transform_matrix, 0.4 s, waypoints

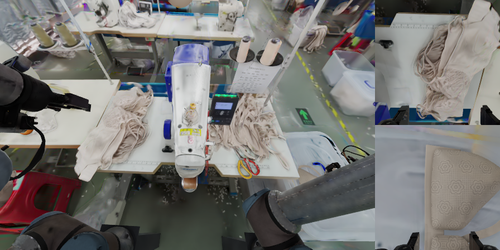R 313 -715 -63, -1 0 -100, 98 18 -1, 66. L 370 371 412, 48 2 -88, -2 100 2, 88. Camera 79 0 745, 58 4 -81, 5 -100 -2
right matrix: -0.177 0.984 -0.009 0.313 0.984 0.177 0.004 -0.715 0.005 -0.008 -1.000 -0.063; gripper: 0.066
left matrix: -0.879 -0.016 0.477 0.370 -0.004 1.000 0.025 0.371 -0.477 0.020 -0.879 0.412; gripper: 0.088

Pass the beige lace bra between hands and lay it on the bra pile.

right matrix: -0.178 0.984 -0.008 0.313 0.984 0.178 0.003 -0.714 0.005 -0.007 -1.000 -0.098
